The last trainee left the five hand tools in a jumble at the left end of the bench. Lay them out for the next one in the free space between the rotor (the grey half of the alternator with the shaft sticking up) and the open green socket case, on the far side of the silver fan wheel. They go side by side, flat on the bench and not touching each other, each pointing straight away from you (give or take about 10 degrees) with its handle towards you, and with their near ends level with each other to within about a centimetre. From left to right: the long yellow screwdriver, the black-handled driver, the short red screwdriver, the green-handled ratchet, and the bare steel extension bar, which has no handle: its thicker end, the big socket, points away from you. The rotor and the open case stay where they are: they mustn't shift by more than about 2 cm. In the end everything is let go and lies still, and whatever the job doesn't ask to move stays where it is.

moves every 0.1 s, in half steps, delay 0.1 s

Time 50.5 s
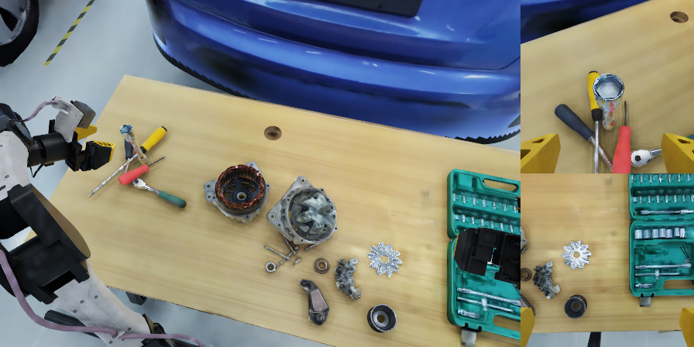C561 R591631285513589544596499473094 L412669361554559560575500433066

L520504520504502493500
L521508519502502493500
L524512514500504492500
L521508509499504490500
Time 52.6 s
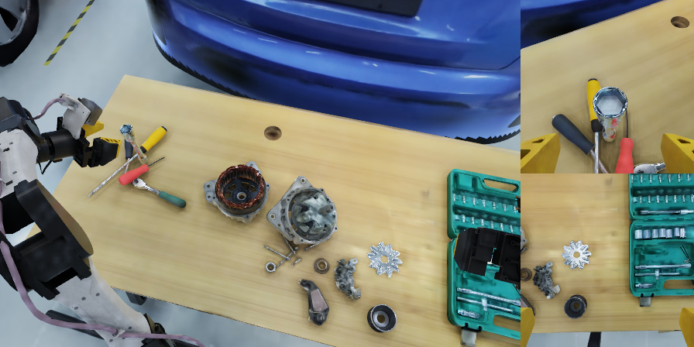C561 R591631285513589544596499473094 L415670365555558560574499433066

L505498503
L504498501
L504496501
L504498501
L504498501
L504498501
L504498501
L511506510
L517514518
L525522525
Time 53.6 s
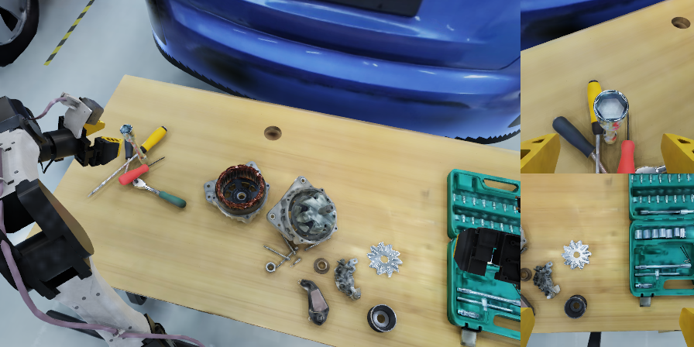C561 R591631285513589544596499473094 L416670366555557561574501432066

L526530528
L523534525495500495500
L518534520495498495500
L512528515495498497500
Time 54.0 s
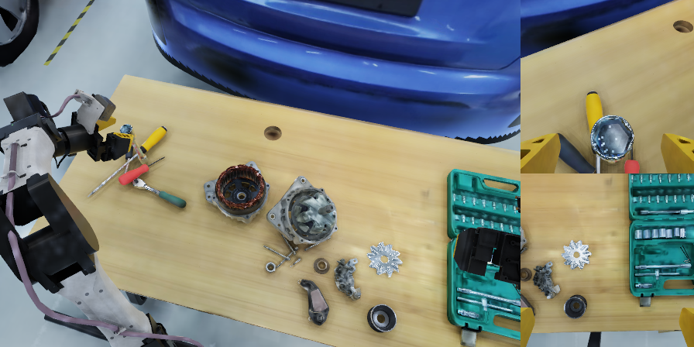C561 R591631285513589544596499473094 L420673371557556561573501431066

L507522511495496497500
L503516505
L500512500
L498512499
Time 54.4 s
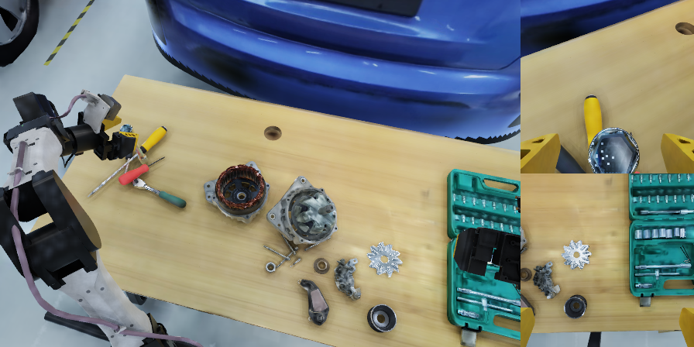C561 R591631285513589544596499473094 L422676373557555561573499432066

L498510500
L498510500497500503460
L498508500497500503460
L496508501497500503460
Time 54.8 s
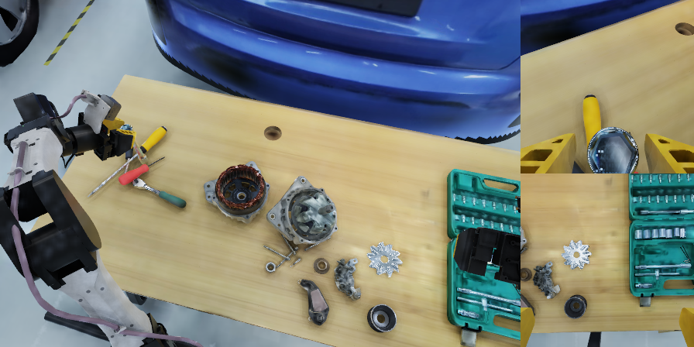C561 R591631285513589544596499473094 L422676372557555561573498432029

L496508501497498503471
L496508501497498503471
L496508501497500503472
R489500507500500500462 L496492501
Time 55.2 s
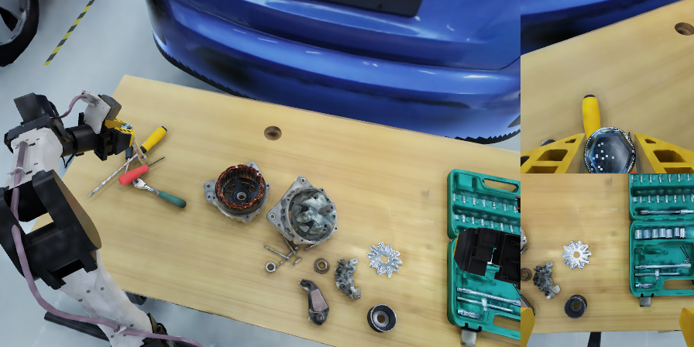C561 R591631285513589544596499473094 L422676372557555561573498432029

R481500515500498500462 L496474501
R466500527503494503482 L495444505
R458500536504492507500 L492416510506500507490
R464498530504494507500 L492410517512500507490
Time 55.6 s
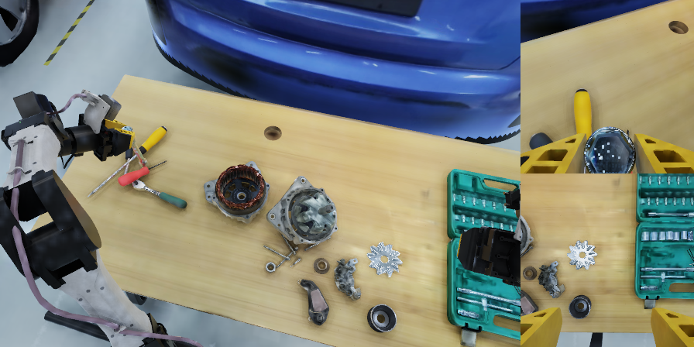C561 R586632288510589544597500478057 L422674370558559556574491433029

R464496530506492509500 L511402512514502505490
R461492533511488510500 L535400501509504502490
R453490535511484512500 L551390497507504502490
R449494536510480516500 L564380494506506500490
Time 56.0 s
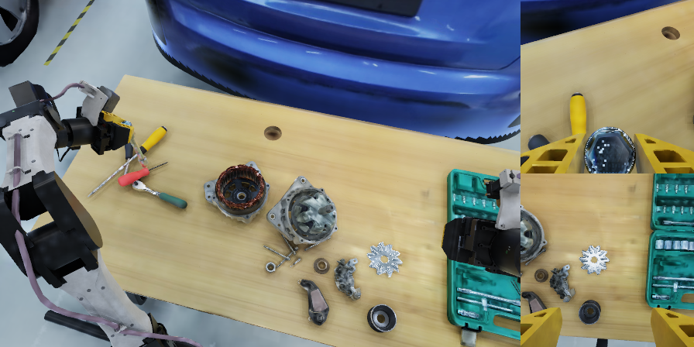C561 R582632291506589546598503482057 L425670370559560553573488433029

R446496539509478518500 L569374488506506500490
R444494539511476518500 L575372485505508497490
R456492528510480514500 L550388493512506499490
R456488528510480514500 L553398490510504499490
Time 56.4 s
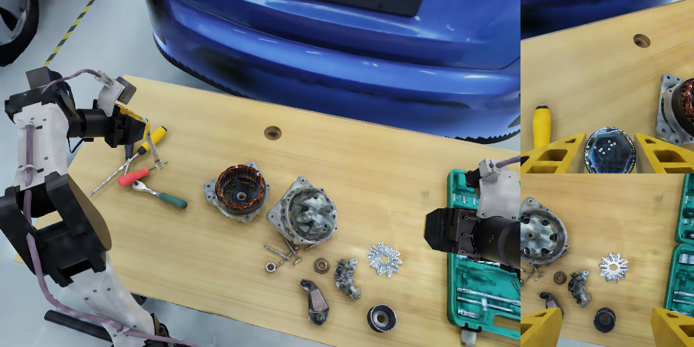C561 R576633296496587549599510491057 L437663367564562545569478431029

R452490531510478514500 L562402484505506495490
R444490537512472513500 L579398478500508492490
R456488528511478512500 L561400486509506496490
R455486526511478512500 L559400487509504494490
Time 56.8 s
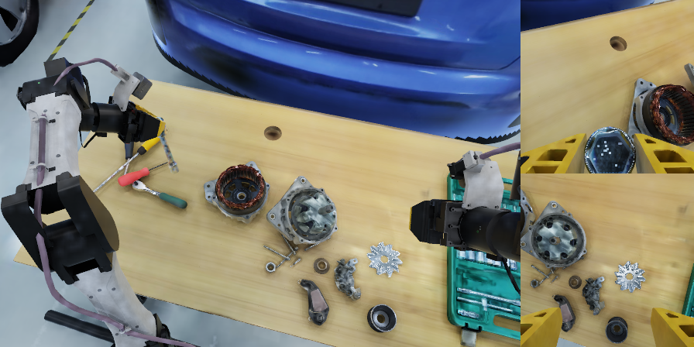C561 R570633301487585550599516500057 L447660365569563536565469431029

R452488529512476513500 L565400479504504491490
R445490535512472515500 L578398476501506489490
R455490526509476512500 L563404482508506492490
R453488525509476512500 L563404482508506490490
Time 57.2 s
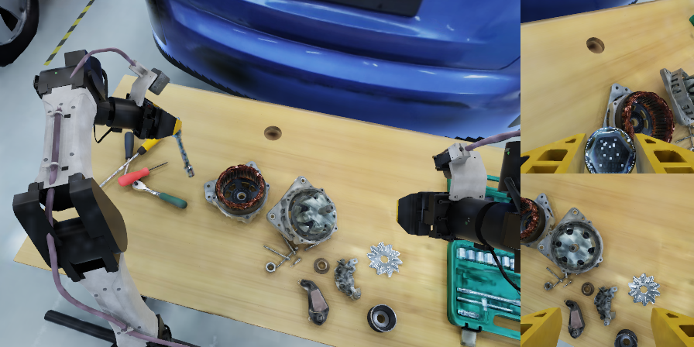C561 R565633305477582552597521509057 L458656362572563528561460432029

R450486529512474513500 L567402479505506486490
R443484535512472515500 L582400475500506484490
R455484526511478512500 L567408481504506484490
R453480527513476511500 L567412479502506483490
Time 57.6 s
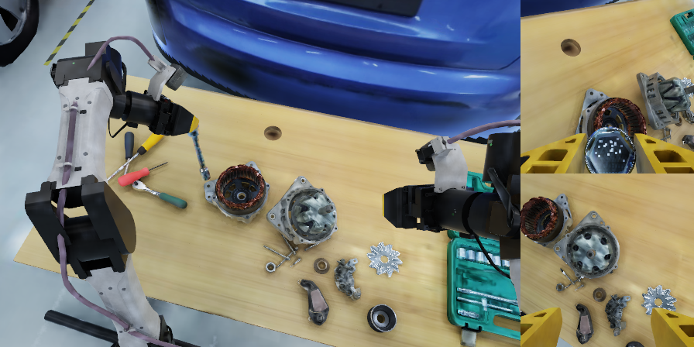C561 R559635309468580551595526518057 L468651359575563520557453433029

R450476529516474512500 L569414478499504482490
R443480535514472515500 L580416475495506481490
R455482526512476513500 L567428479497506482490
R455480524512476513500 L567428481497506480490
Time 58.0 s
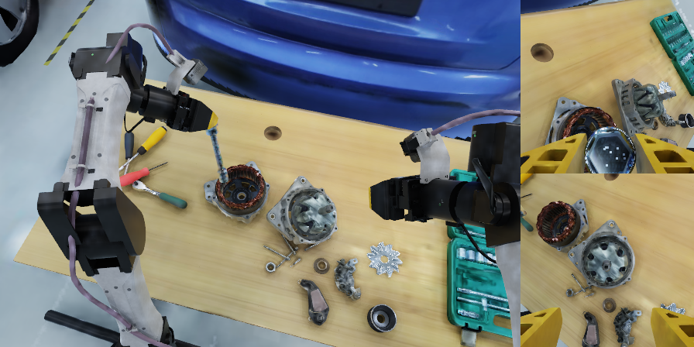C561 R554635313460577550591530528057 L479646355579560513553446434029

R449476528516474514500 L569436480491504480490
R443478533517472516500 L581434477486506479490
R452480523514476513500 L566444483491504480490
R454482522512476513500 L566448485488504478490
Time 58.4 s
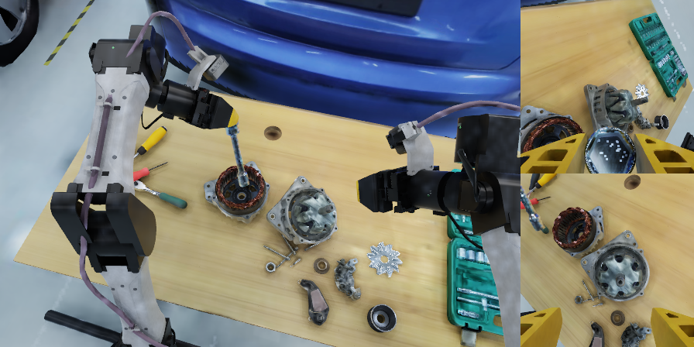C561 R548636317451573548586534537057 L490641352582557506547439437029

R453480525514476513500 L570448484486504479490
R446482530516474514500 L584446480484506477490
R456482522513478511500 L565450479488506478490
R456484520511480512500 L561450482491504480490
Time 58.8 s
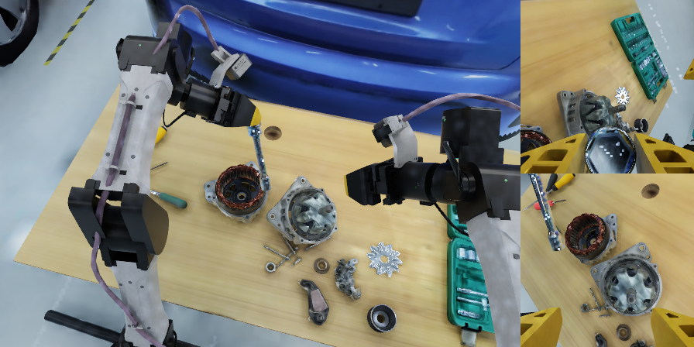C561 R543636321443569546581537545057 L501639349585553498542431441029

R454484522511482512500 L559452487493502481490
R451486525511482512500 L559454487493502481490
R459486519509484510500 L553458480492502484490
R463488518508488508500 L544464480492502486490
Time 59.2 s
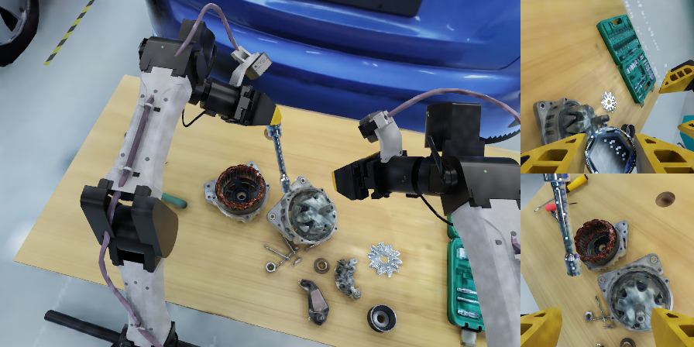C561 R538638324438566543577538551057 L510637348587549495538427443029

R467488515508490506500 L535468483493500487490
R466490513508492506500 L530466482495500489490
R472492511506494507500 L526464479497502488490
R475496508501496506500 L521458478499502488490
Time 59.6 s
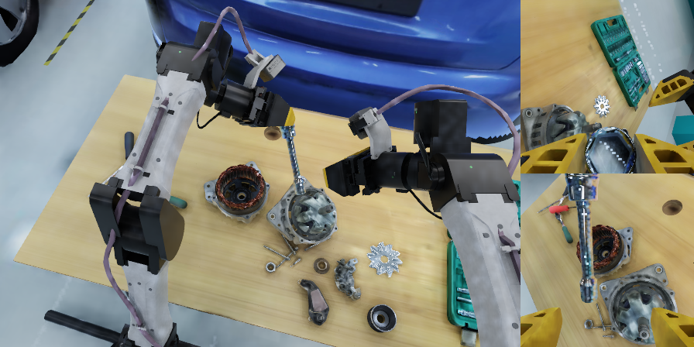C561 R534638327436564544575537555057 L516639348587548493537424446029

R477504506498496507500 L518458481503502489490
R475508508497496505500 L518456481503502489490
R477510508499496504500 L517456479503502489490
R479506505 L513452478505502488490
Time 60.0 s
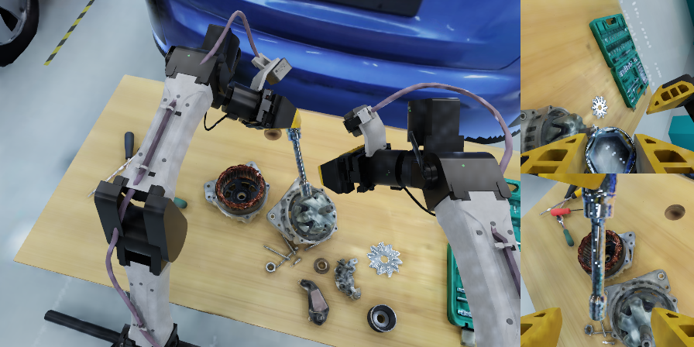C561 R532638328436563544574537556057 L519640348587548492537423448029

R484504502 L507450478506502490490
R487508499 L503444479508502490490
R489508499 L503440479510502489490
R489508499 L503440479510502489490
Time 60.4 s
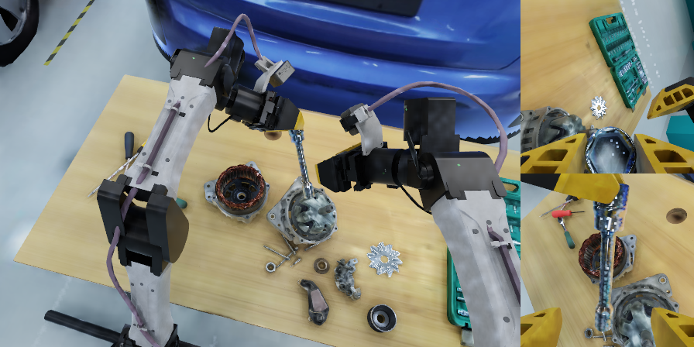C561 R531638329435562544574536557057 L520642347587548491537422449029

R489508499 L501440479510502489490
R489508499 L501442479510502489490
R489508499 L501440479510502489490
R489508499 L501440479510502489490
R489508499 L501440479510502489490
R491508498 L501440479510502489490
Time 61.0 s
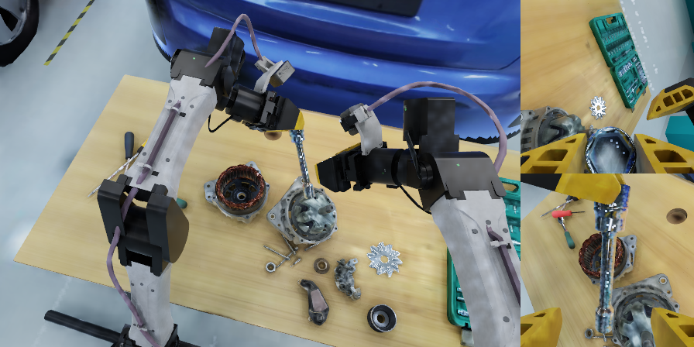C561 R531638329435562544574537557057 L520642347587548491537422450029

R493506498 L501440479512502489490
R496500499 L501440479512502489490
R496498499 L500440477510502489490
R498496499 L500436477510502489490
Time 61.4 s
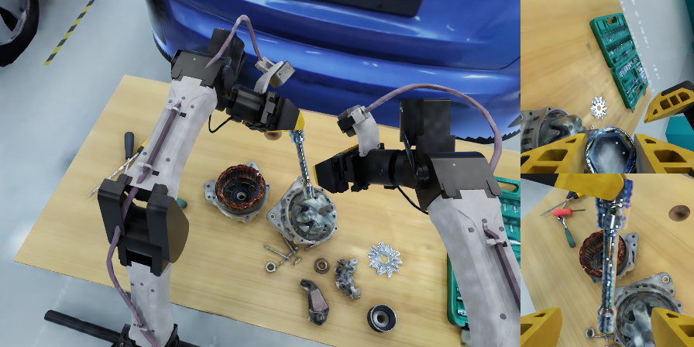C561 R530640329435563543573538556057 L520642348587548491537422450029

R498496499 L500436477512502489490
R498496499 L500436477512502489490
R498496499 L500436477512502489490
R498496499 L500434477512502489490
R498496499 L500434475512502489490
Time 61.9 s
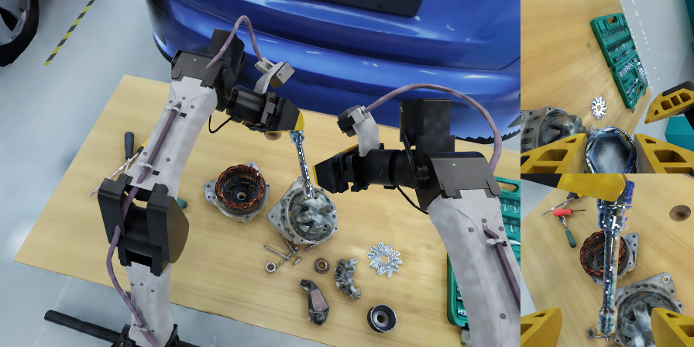C561 R530640329434562543573538557057 L520643348588548491538422451029

L500432475512502489490
L500434477512504489490
L500432477512504489490
L500432477513504488490
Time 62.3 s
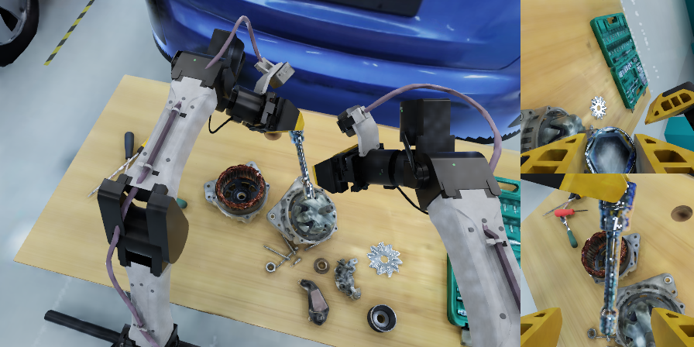C561 R530639329434562542573538557057 L520643347587548491538421451029

L501430481515504488490
L501432481515504488490
R489512507499500502500 L500446485512502491490
R478524512497500505500 L501462489509502494490
R469540514493500506500 L500472492505502497490
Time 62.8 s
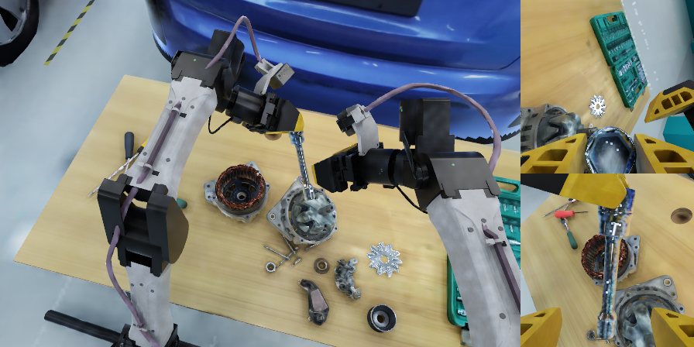C561 R529639329434561543572538558057 L520643347587548491538421452029

R470548512487500507500 L500482494503500497490
R476544510487502505500 L501488498
R485528506491502504500 L501486498503500497490
R486522503495502503500 L500480494
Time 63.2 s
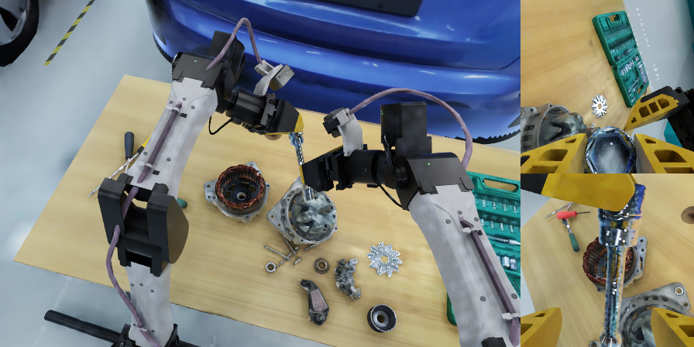C561 R525645332431560541571542557057 L520644347587549491539421452029

R489520505 L500476494
R488522503495502503500 L502476493
R488522503493502504500 L502474493
R490522502492502502500 L502474493503502495490
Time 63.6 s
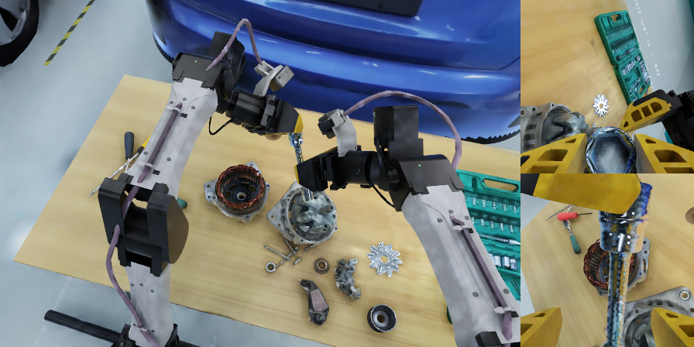C561 R522647333430559541570543557057 L520645348587549491540422452029

R491522504494500501500 L502474493503502495490
R491522504494500501500 L502474493503502495490
R493518504 L503474495505502495490
R496514501 L503472497505502495490
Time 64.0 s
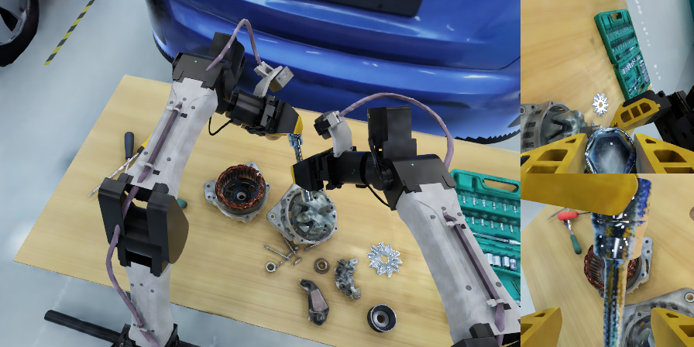C561 R521649333430559540570545556057 L520645347586549490540421453029

R498510500 L503474497505502495490
R500508500 L503472497507502494490
R500508500 L503472497507502494490
R500508500 L503472497507502494490
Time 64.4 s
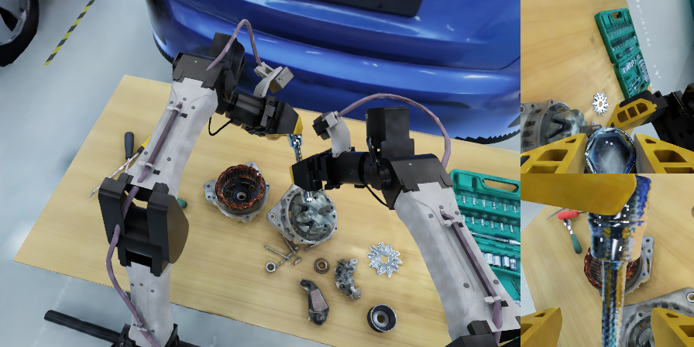C561 R521650334430560539570545556057 L520645347586550490540421453029

R500508500 L503472497506502492490
R500508500 L503472497506502492490
R500508500 L503472497506502492490
R500508500 L503472497506502492490
R500508500 L503472497504502493490
R500506500 L503472495504502493490
L503472495504502493490
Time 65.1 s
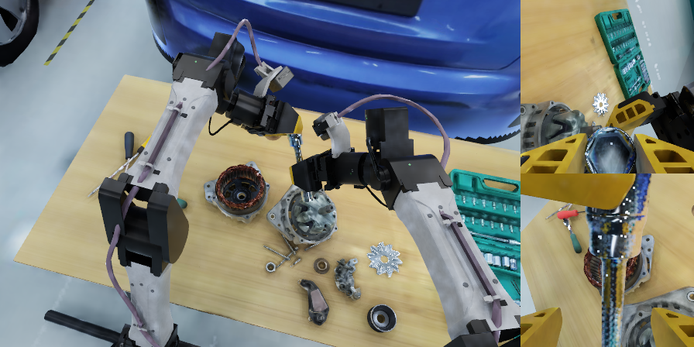C561 R521650334430560539570546555057 L520645347586550490540421453029

L503472495505502495490
L503472495504502493490
L503472497504502493490
L503472497504502493490
L503472497506502492490
L503472497506502492490
L503472497505502495490
L503472495505502495490
L503472495504502493490
L503470497506502492490
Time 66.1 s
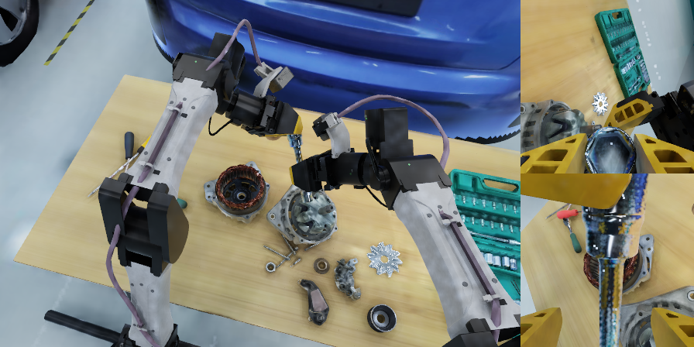C561 R521651334430560539570546555057 L520645347586550490540421453029

L503470497506502492490
L503472497506502492490
L503472497506502492490
L503472497506502492490
L503472497504502493490
L503472497504502493490
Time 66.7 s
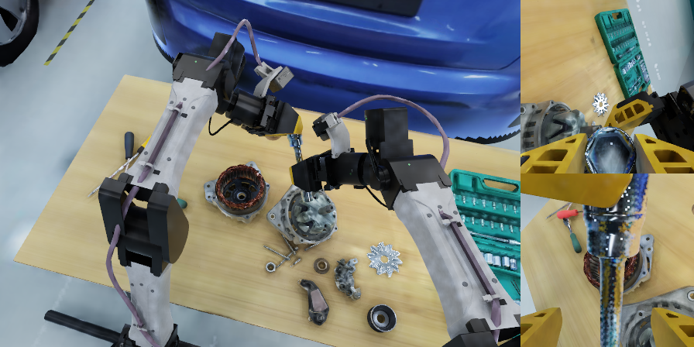C561 R521651334430560539570546555057 L520645347586550490540421453029

L503472497505502495490
L503472497505502495490
R498504500500500502500 L503476497505502495490
R498508499499500502500 L504480499505502495490
R497512497497500505500 L502486500503500497490
R495510497497498505500 L502490500
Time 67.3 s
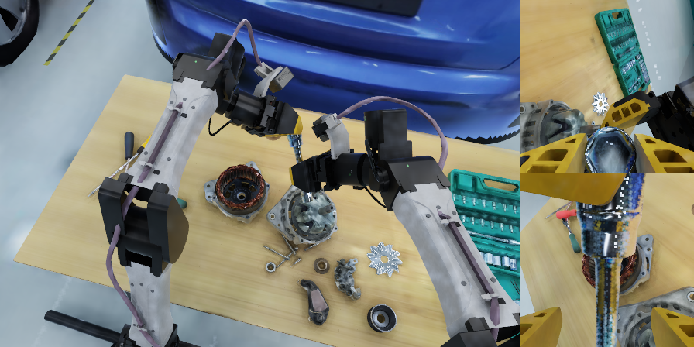C561 R521652334430560539570546555057 L520645347586550490540421453029

R497506497 L502490500
L501490496
L501488496
L501488496
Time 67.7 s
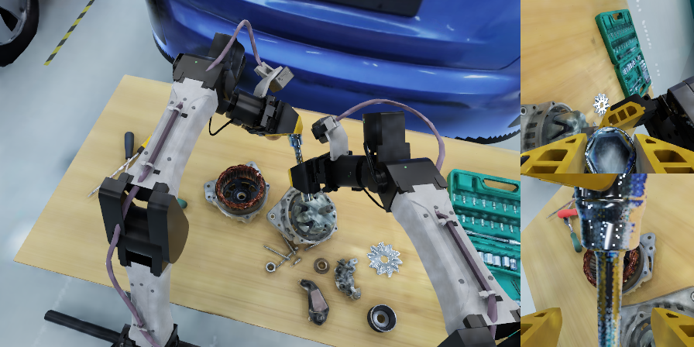C561 R520653334429559538569548555057 L520646347586550491540421453029

L501488496
L501488496
L501486496
L501486496
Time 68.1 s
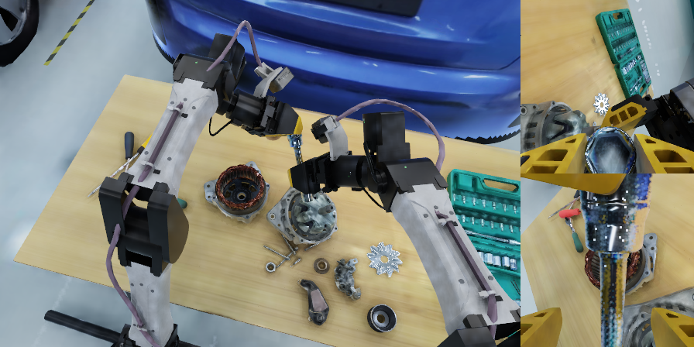C561 R520653333428559538568548555057 L520646347586550491540421453029

L501486496
L501486496
L501486496
L501484496
L501484496
L501484496
L501484496
L501484496
L501484496
L501484496
L501484496
L501486496
L501486496
L501486496
L501486496
L501486496
L501486496
R500500500498500500460 L501486496
R500500500498500500460 L501486496
R500498500500500500465 L501486496
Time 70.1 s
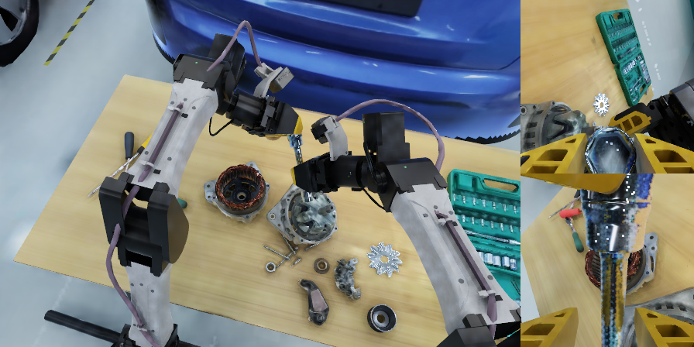C561 R520653333428559538568548555027 L520646347586550490540421453029

R498494499500500502482 L501486496
R495492497502498501488 L500488498
R495494497500498502488 L500486498
R495494497502498501488 L500486498
R495492497 L500486498
R495494497 L500486498
R495492497 L500486498
R495492497 L500486498
R495494497 L501486498
R495492497 L500488498
R495492497 L500488498
R495492497 L501488498
R495492497 L501488498
R495492497 L500488498
R497494497 L500488498
R497494497 L500488498
R497494497 L500488498
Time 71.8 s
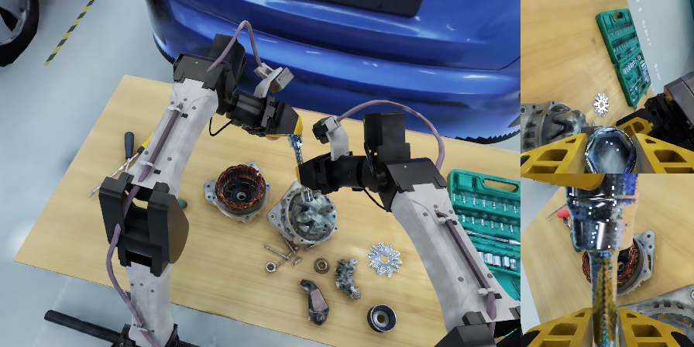C561 R521654334429559538569549554014 L520646347586550490540421453029

R497492497 L501486498
R497492497 L501486498
R497492497 L501486498
R497492497 L501486498
R497492497 L501486498
R497492497 L500488498
R497494497 L501488498
R497494497 L501488498
R497494497 L501488498
R497494497 L501488498
R497494497 L501488498
R497494497 L501488498
R498494499 L501490498
R498496499 L501490498
R498496499 L501490498
R498496499 L501490498501502498527
R498496499 L501490498501502498527
R498496499 L502492500501502498521
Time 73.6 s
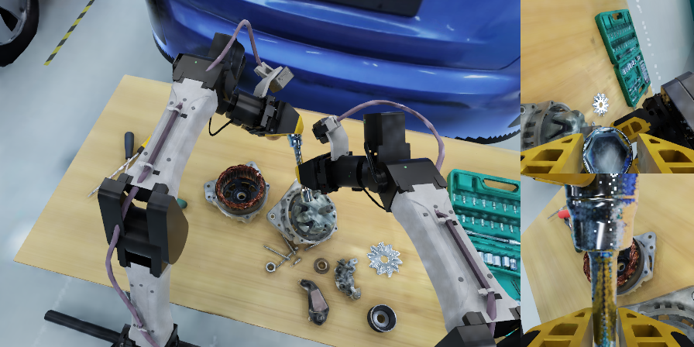C561 R520654334428559537568549554014 L520644347587549491539421453044

R500492500 L497512505
R500492502 L498514507
R500492502 L498514507
R500492502 L487508507
R500492502 L477502508
R513492501 L462496512
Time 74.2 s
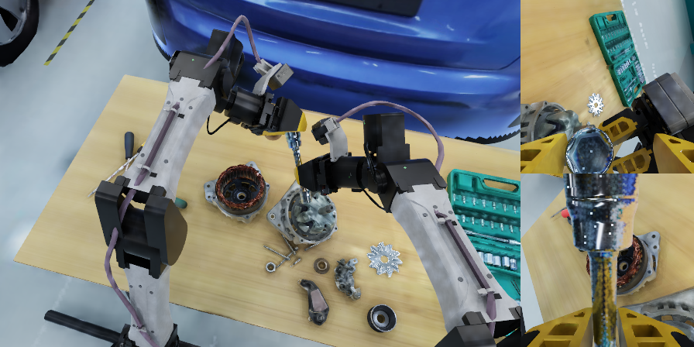C561 R520653333426557536566550556014 L519641346587548490539420453056

R525496502499506496490 L451494517
R542502504496510493490 L434508523499496504500
R555510504494512491490 L417530532496490507500
R556496510501510496490 L416560534491486515500
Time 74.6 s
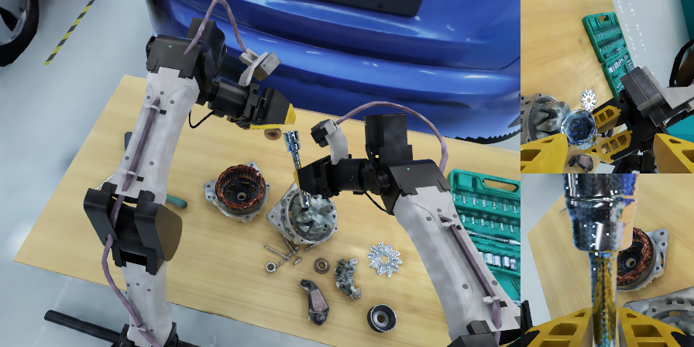C561 R520652330426558534566550556014 L512632344589546491537420453056

R564484506506506499490 L413580533484478525478
R572476498506504499490 L413588524475472531478
R584474497503506495490 L412594519470466537490
R589468500504510491490 L410596519467462540500
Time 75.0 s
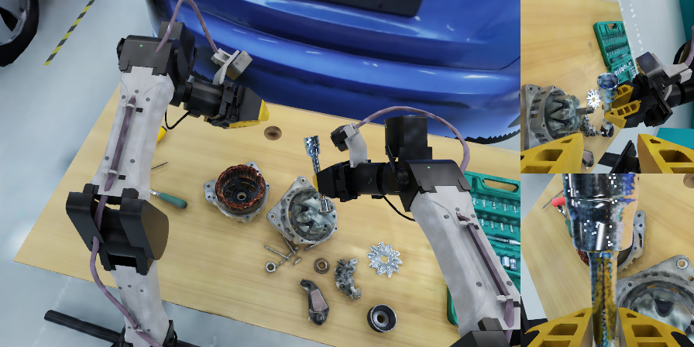C561 R531655329431564534571552548014 L502634346588547498542418461034

R563458511513506493490 L428592517470470537500
R562464515512508489490 L425598515466470538500
R567474512505512486490 L420606517464466538500
R582482514499518482490 L407610516462460543500
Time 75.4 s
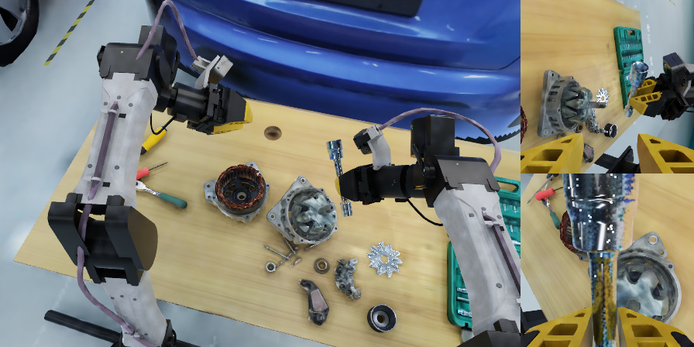C561 R541655327436569534576550541014 L494637346584553505553419475034

R591490518497520480490 L402610513460456543500
R594502519495522479490 L404610510458456544500
R592512520493522479490 L401612509458456544500
R591518518490522478490 L399614508458456544500
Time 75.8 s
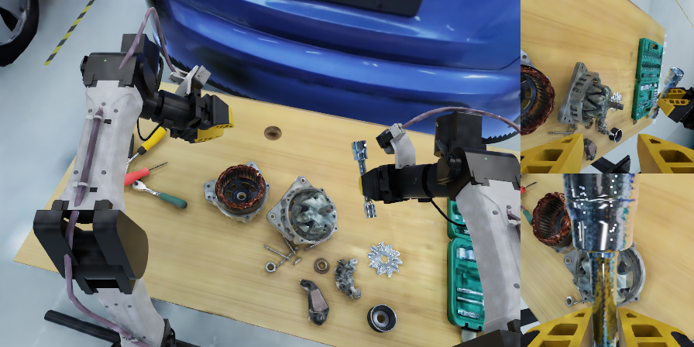C561 R553656326447577535584545529014 L485643347577563512564423496034

R591518518490522478490 L396614506456456544500
R594518519490522478490 L395612502456456544500
R594518519490524478490 L395612500456456544500
R596520519490524478490 L392612499455454543500
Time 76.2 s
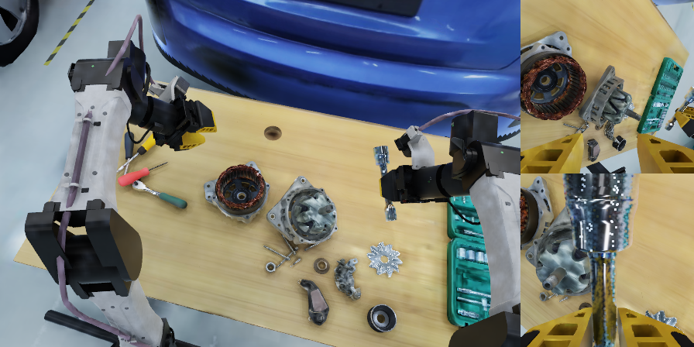C561 R566661327459585533591537516014 L475649348567573516570431519034

R595522515488526476490 L392610497457454542500
R597522514486526477490 L391608495456454544500
R597522514486528477490 L390608491455456543500
R599524514486528477490 L390610491453456543500
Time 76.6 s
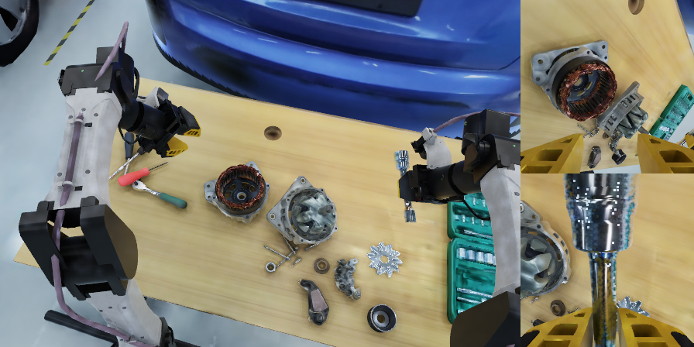C561 R577666328472592528596528504014 L466655348555581518570443542034

R598526512486530477490 L387616488451456544500
R598530510485530475490 L387622488449456542500
R572518508491524482490 L408614487454466537500
R574520506491524480490 L406618487451466535500
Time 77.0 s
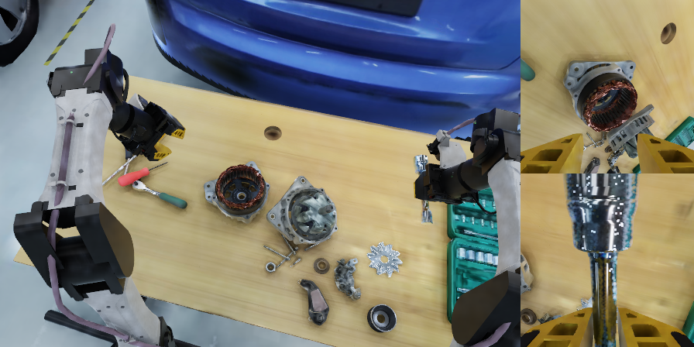C561 R589672328485596521598518491014 L456659349543588519566455560034

R576524507489524480490 L403620484450464538500
R589536508488528476490 L391624485448460540500
R588550504486526479490 L387624486448458540500
R581556502489524480490 L386620484449458542500
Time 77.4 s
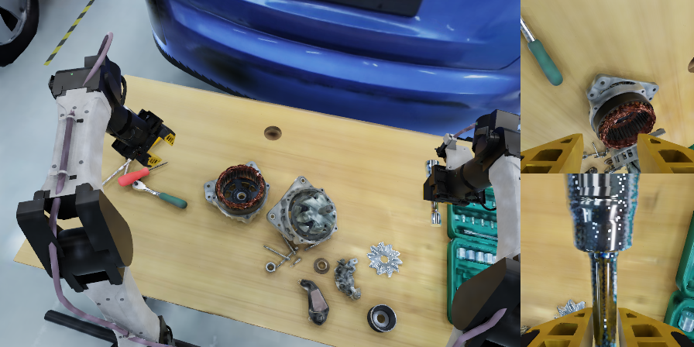C561 R597677329494599515598509482014 L449667349534593513558469575034

R566550508496518483490 L390624483452462539500
R549540506499514488490 L396624481458468536500
R534538497498510492490 L405618477461476533500
R527542491495510495490 L421614475466484529500
